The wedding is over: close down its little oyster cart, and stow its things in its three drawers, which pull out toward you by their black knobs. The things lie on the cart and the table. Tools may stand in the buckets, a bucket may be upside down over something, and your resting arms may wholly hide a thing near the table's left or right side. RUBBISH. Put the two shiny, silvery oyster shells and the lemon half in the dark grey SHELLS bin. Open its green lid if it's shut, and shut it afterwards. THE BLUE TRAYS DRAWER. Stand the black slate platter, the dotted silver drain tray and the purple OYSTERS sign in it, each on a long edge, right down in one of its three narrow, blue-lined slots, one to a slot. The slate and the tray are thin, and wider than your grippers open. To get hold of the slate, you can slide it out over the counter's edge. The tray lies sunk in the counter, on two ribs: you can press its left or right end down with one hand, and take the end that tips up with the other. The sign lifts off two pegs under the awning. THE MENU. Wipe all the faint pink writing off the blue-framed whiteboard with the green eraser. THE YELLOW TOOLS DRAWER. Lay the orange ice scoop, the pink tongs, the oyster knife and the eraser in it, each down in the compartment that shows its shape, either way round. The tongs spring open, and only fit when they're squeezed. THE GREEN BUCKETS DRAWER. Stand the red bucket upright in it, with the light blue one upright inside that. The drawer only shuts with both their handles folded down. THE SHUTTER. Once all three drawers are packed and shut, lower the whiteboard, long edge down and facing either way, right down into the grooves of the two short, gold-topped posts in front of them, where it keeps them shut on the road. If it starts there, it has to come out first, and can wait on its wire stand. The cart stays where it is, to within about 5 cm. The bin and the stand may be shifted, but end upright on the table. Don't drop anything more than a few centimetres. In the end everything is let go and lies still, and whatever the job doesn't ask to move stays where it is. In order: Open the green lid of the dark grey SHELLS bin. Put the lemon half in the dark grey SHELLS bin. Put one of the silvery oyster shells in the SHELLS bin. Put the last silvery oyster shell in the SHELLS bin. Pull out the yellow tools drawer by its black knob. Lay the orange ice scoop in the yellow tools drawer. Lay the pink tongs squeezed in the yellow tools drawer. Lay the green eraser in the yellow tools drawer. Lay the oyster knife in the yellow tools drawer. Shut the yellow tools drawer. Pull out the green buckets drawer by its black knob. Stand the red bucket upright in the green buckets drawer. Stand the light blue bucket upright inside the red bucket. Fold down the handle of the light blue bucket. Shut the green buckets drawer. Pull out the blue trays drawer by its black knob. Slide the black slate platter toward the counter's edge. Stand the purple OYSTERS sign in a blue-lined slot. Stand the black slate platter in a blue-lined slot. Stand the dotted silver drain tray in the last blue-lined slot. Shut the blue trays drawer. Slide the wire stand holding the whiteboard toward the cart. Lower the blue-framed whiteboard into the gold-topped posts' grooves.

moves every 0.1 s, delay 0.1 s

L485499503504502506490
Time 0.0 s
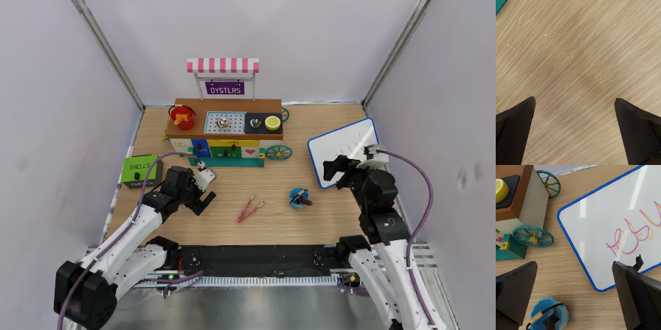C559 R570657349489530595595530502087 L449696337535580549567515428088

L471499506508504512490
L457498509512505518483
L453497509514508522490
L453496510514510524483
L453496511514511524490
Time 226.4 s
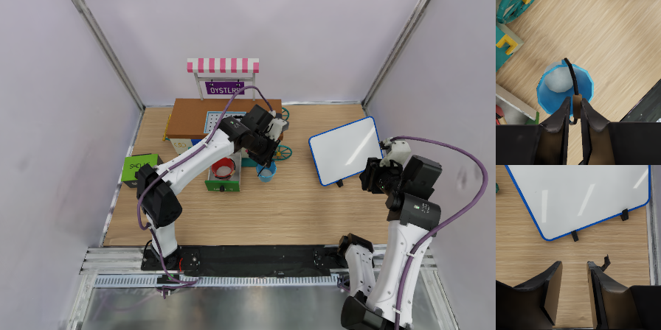C559 R590657337498562578600502500031 L514667355556581518563473427010

L461484508503499500492
L459487505503499500492
L454488506502498501492
L462489503
L461490505502497500492
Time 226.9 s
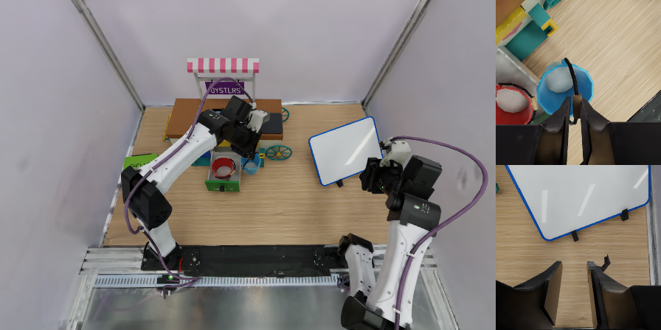C559 R590657337498562578600502500031 L500664361554581524568475431010

L461494503501497500492
L457497503499496500492
L464495502500497499492
L467496501500497499492
L474497497500498499492
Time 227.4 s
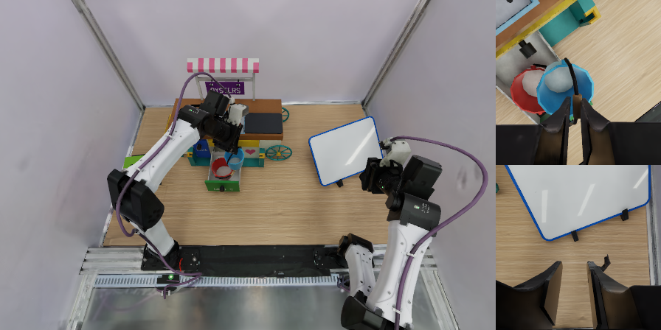C559 R590657337498562578600502500031 L485664367550582528575474439010

L477498496499499499492
L481497495500499499492
L483497495500499499492
L484497494
L487496494501500498492
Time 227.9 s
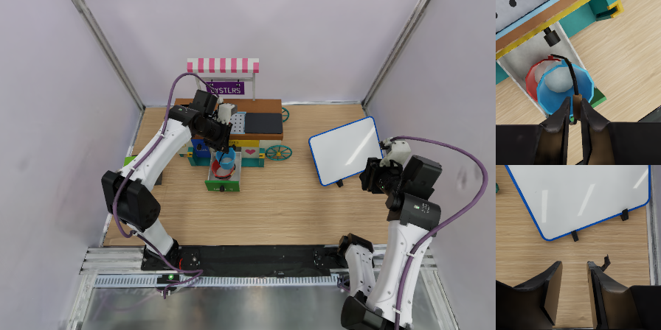C559 R590657337498562578600502500031 L478666368549582529579473444010

L488495494
L489495494501501498492
L490494496501501499492
L493494495
L495494494
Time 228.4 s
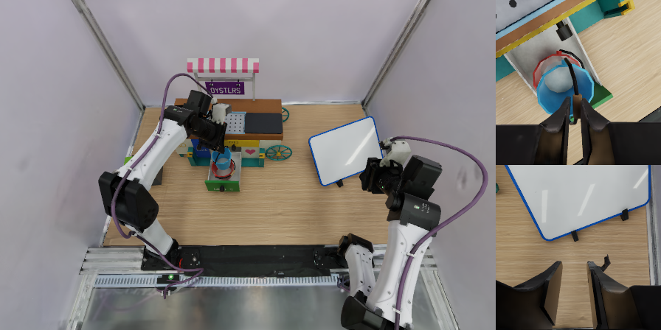C559 R590657337498562578600502500031 L473666369548583530580472448010

L497494493
L497494493501502499492
L497494493
L497494493
L498496494
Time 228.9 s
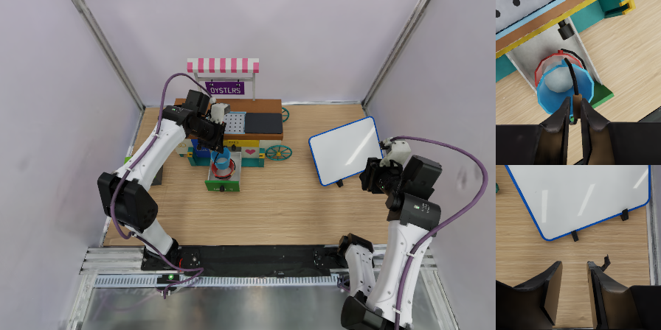C559 R590657337498562578600502500031 L473666369549582530580472447010

L499499496
L500502498
L500503500
L500503501
L501502501
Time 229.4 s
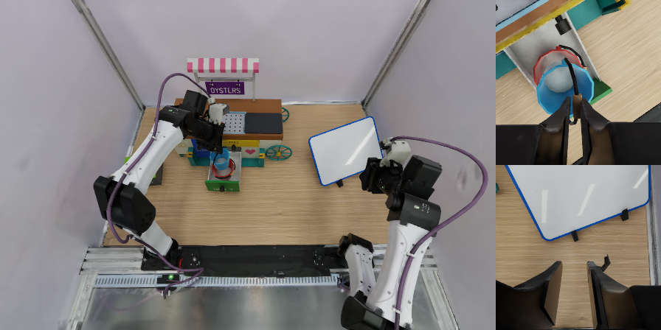C559 R590657337499562578600502500031 L472664367550582530579472446010

L501502501
L500502501
L500502501
L500502501
L500501501
L500501502
L501513502
L501524503
L501532503
L502527506
L503518510504500498492
L503508511505500498492
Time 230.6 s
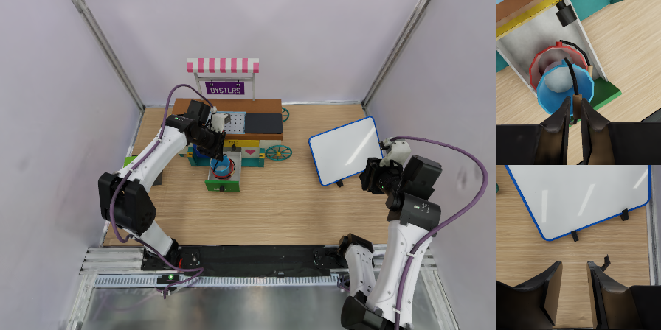C559 R590657337499562578600502500031 L472676365548584526579471447010

L502507510504500498492
L503506509504500498492
L503508507503500498492
L502509505
L503506505
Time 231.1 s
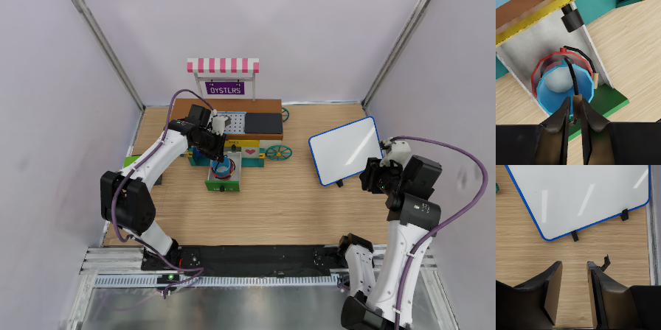C559 R590657337499562578600502500031 L472679367549583528579471447010

L503505506
L503505506
L503505506
L502504505
L502502505
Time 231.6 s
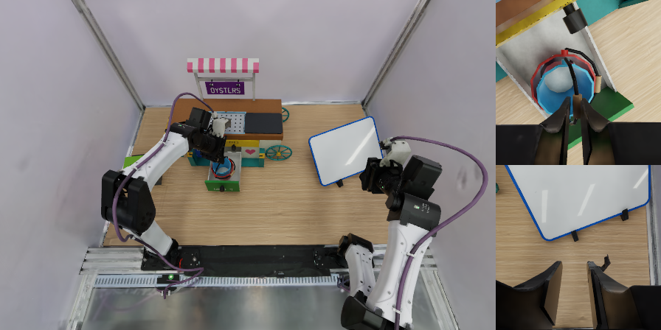C559 R590657337499562578600502500031 L472682367549582528579471446010

L502501505
L502501504
L502501503
L501501502
hold
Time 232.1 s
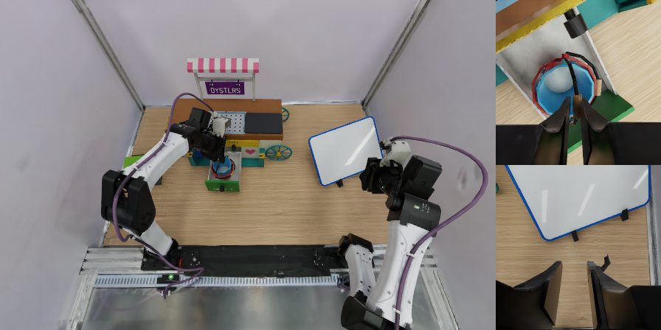C559 R590657337499562578600502500031 L473682368550581530579471446010

hold
hold
L502500498504500507507
L504499496509499514500
L505499495513499521500
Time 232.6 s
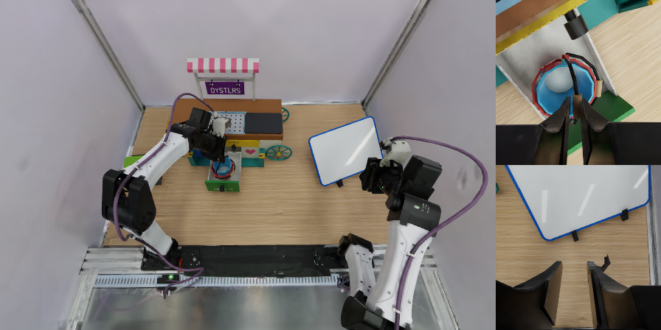C559 R590657337499562578600502500031 L473682368549582530579472446010

L506498494516499525500
L504499494517497526500
L501500495517496526500
L500501496518495527500
L500502496518495527500
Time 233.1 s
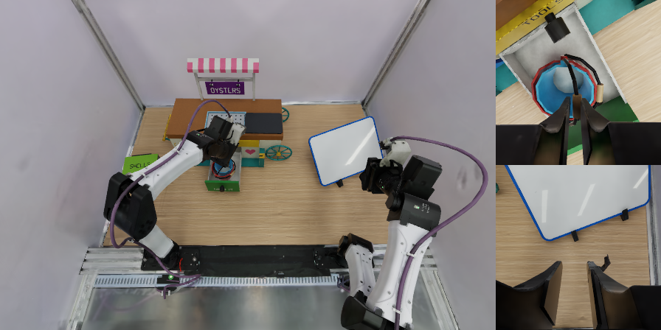C559 R590657337499562578600502500031 L477683366525586545581507441010

L499503496518495527500
L498504498518494526500
L497506500518494526500
L497506500518494526500
L498508499515494520500
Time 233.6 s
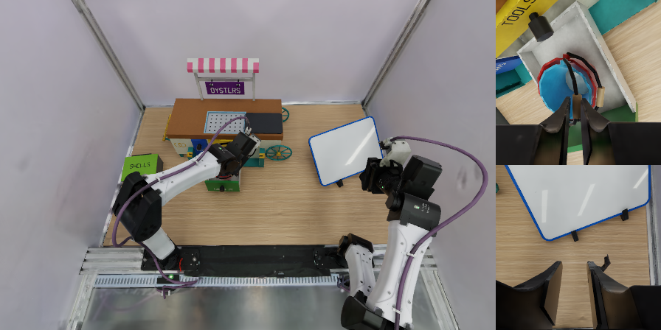C559 R590657337498562578600502500031 L480685364504581558574537444010

L498509499511495514500
L498509499508495508500
L497508499505496504500
L498510498503496503500
L498512496502496503500
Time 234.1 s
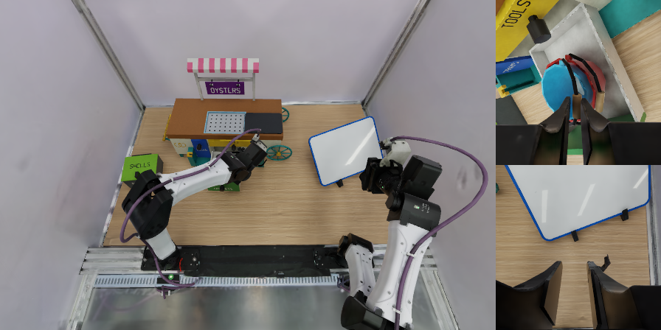C559 R590657337498562578600502500031 L480687364493574566569552450010

L498514495501497503500
L498516495501497503500
L497513494501497503500
L497513493500497504500
L496513492499498504500
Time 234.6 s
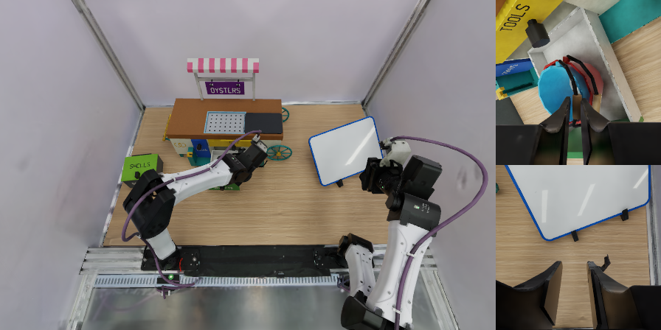C559 R590657337498562578600502500031 L481688365493572569570553452010

L496513492498498504500
L496513492498498504500
L496513491498498504500
L496513492498498504500
L495512492497498503500
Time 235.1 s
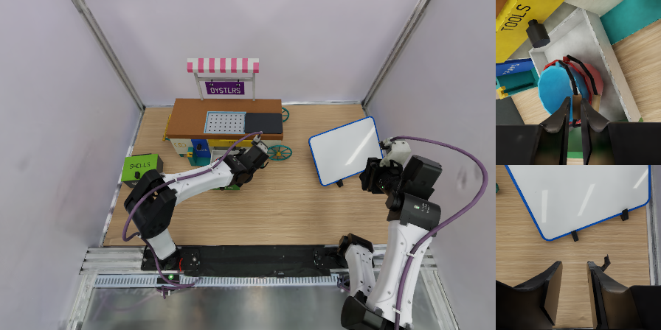C559 R590657337499562578600502500031 L481688365491571570570555454010

L494512493496499503500
L494512493496499502500
L494512493496499503500
L494512493495499503500
L494512492495499503500
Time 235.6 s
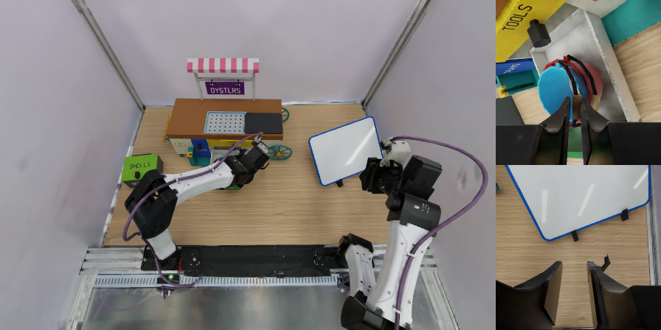C559 R590657337499562578600502500031 L481688365491570571570555455010

L494512492495500503500
L494512492495500503500
L494512492495500503500
L494507492495500503500
L494502492495500503500
L494500492495500503500
L494499492495500503500
L495498493495500503500
L495498493495500503500
L495498493495500503500
L495498494495500503500
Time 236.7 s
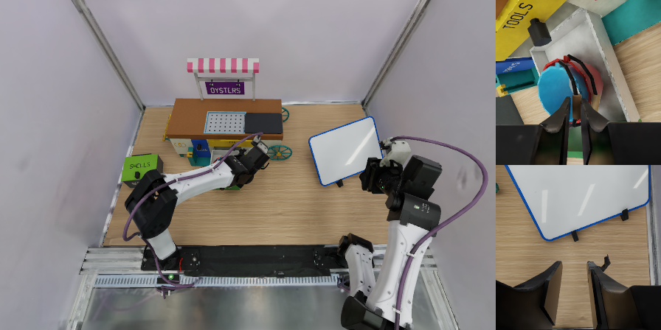C559 R590657337499562578600502500031 L481688365490570571571555456010

L496498494496501503514
L496498494496501503509
L496498495497501503507
L499491501
L502488505504499499500
